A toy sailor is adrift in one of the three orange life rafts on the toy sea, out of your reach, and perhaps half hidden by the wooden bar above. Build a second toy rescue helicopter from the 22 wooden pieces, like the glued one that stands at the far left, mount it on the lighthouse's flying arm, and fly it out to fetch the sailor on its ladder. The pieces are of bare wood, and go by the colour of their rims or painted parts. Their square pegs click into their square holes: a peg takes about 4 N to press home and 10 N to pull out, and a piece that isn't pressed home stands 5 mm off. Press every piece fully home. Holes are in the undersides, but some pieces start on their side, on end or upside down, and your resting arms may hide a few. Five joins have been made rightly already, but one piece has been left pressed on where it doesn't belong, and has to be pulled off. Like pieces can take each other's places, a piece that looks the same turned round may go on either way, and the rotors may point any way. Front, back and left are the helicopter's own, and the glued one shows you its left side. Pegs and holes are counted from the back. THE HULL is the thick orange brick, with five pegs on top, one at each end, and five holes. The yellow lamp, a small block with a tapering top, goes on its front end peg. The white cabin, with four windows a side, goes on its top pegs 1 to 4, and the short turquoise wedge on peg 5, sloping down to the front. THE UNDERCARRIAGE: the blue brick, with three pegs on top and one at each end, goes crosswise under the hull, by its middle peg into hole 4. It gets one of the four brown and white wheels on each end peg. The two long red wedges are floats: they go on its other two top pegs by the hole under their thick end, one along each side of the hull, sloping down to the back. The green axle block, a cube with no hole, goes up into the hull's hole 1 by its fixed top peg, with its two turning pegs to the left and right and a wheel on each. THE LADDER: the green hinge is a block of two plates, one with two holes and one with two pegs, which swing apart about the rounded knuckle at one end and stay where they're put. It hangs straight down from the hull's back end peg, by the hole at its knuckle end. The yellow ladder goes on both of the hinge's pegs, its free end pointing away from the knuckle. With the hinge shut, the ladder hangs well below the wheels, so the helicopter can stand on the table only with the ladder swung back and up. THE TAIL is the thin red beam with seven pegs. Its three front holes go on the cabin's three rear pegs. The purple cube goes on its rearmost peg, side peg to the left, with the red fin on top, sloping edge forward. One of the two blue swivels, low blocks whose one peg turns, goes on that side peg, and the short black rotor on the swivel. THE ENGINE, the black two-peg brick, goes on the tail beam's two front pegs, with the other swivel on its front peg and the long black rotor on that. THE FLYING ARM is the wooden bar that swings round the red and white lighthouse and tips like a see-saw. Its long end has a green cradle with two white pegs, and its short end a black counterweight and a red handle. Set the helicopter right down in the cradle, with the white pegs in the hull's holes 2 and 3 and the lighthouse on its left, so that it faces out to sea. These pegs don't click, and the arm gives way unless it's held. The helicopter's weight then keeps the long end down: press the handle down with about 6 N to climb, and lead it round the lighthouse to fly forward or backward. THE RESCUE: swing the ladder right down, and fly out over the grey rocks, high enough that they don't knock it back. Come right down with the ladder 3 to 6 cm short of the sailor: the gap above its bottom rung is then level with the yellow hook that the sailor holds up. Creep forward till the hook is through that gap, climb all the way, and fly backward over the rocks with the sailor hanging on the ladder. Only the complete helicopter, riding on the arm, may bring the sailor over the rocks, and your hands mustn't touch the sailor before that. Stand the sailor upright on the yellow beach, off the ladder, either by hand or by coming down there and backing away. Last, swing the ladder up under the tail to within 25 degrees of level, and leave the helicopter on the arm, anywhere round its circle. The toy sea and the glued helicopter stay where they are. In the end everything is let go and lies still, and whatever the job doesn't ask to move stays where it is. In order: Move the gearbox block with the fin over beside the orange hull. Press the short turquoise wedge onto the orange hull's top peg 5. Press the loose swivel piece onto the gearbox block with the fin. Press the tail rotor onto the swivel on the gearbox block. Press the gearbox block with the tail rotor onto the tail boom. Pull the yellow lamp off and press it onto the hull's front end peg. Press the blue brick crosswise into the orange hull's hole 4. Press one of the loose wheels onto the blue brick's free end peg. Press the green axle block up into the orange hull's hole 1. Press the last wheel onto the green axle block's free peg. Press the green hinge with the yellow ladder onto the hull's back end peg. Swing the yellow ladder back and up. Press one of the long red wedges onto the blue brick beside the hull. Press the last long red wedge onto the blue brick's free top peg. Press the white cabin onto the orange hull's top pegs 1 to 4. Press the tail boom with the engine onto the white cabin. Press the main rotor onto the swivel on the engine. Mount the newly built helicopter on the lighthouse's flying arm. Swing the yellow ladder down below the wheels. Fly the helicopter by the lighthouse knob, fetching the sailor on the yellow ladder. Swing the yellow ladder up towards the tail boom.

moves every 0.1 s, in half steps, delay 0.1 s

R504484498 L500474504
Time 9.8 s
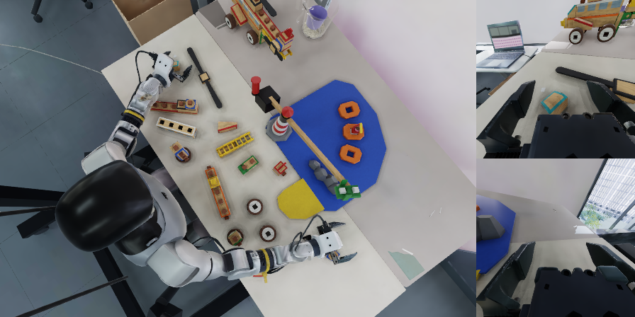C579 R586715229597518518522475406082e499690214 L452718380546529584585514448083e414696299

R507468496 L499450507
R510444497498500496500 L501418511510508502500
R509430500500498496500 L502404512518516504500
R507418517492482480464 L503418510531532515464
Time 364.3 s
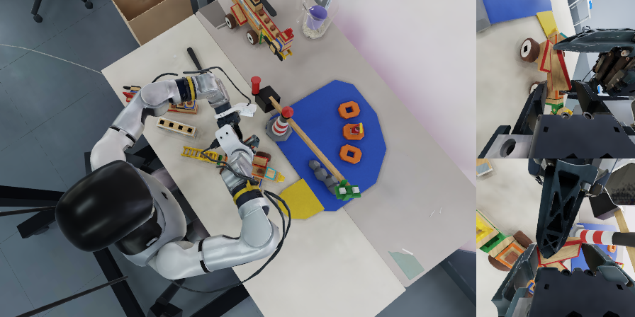C579 R507701300515582556578455544063e512640239 L502698297541545421483418445043e448660318

L472486542509500500500
L469498527516500501500
L462504518524502499500
L461506507529506499500
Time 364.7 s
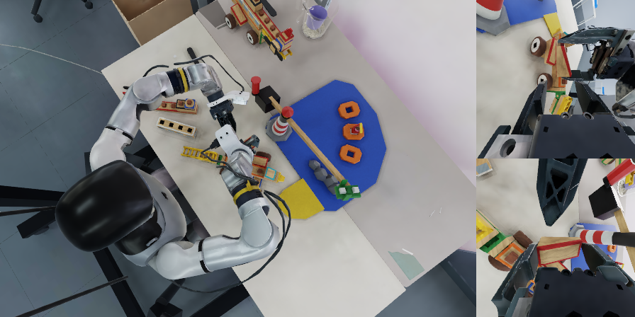C579 R507701300515582556578455544063e512640239 L496698305541554426484424436043e443657321

R498494492496486497490 L452504507532506497500
R499488485495472496490 L444506509537506497500
R501482477493454490490 L434508512543506496500
R502482470492444489490 L429510515546508494500
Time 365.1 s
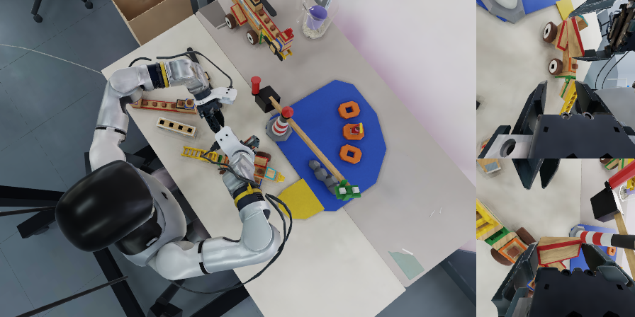C579 R507699298509583555571456554063e512638235 L485699309540570440484442421043e430652323

R500482462489432483490 L418512520550508492500
R499482455488426481490 L415516520550510492500
R497484452485422481490 L414520521551510489500
R499488451484422479490 L418520520550510487500
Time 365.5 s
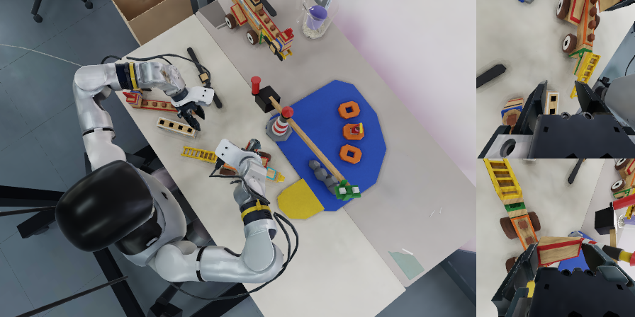C579 R507695292496585553545455577063e512635228 L471701314541582460481464409043e415648321

R503492453486422478490 L426520519544510486500
R503494453485422476490 L431522516538510487500
R503498453485422476490 L447528503529512487500
R504502452484424474490 L459532495523512488500
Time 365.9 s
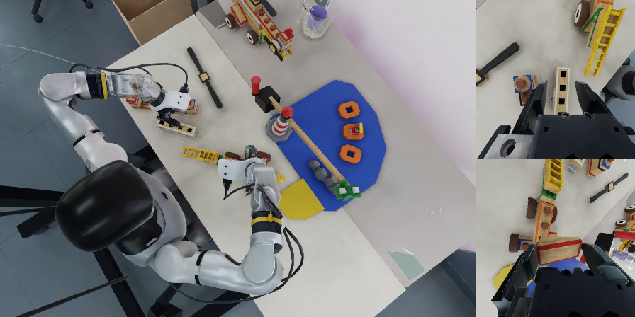C579 R507692284483590540494459591063e512635224 L456705319547587482476493403043e401642314

R505506454485424476490 L486540487514510493500
R505510454484424474490 L504546486507506496500
R504514455484426474490 L506534490
R504516457484426474490 L498520496
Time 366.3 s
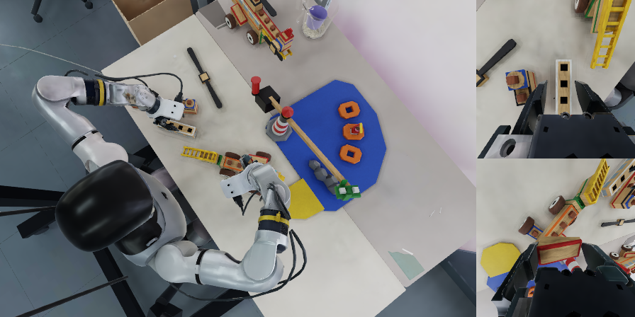C579 R508693276483595525449470580063e512635226 L456712316549585484470500405043e400642313

R504520460482428475490 L493508504
R505522461482430474490e497496524 L492506502
R504522464482436475490e496496522 L493506499
R505520466483440477490 L493506499
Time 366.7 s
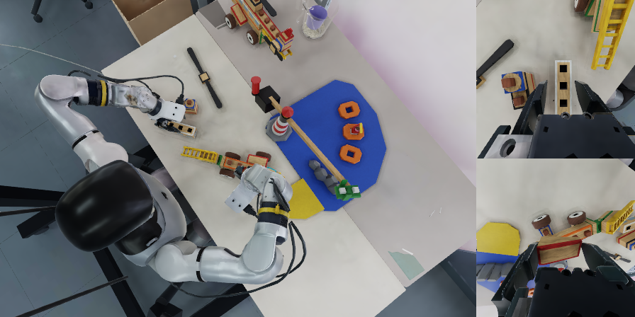C579 R508696270490599510416486553063e512636229 L456712316549586485470500404043e400643314

R508536476485452481490 L494504501
R509548491488462486490
R509556504494478492490
R509552513499490494490
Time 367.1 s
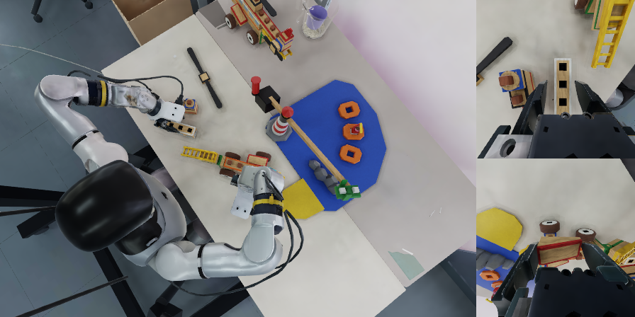C579 R508704268496600500405496531063e513638233 L455713316549586485471500404043e400643313

R510532511
R506514508
R504502503
hold
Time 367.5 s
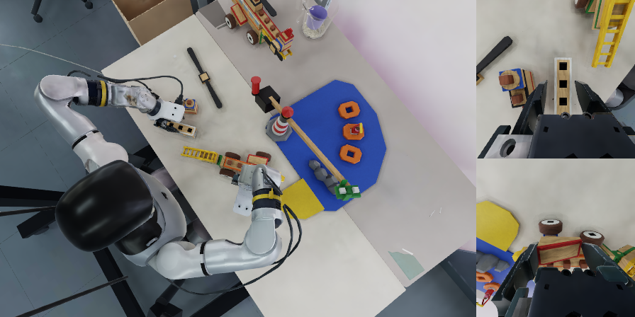C579 R509708269498600501405498530063e513641235 L455713317549586485471500404043e400643313

hold
hold
R504514503497496504490
R506524508496494505490
R511522508496494502490
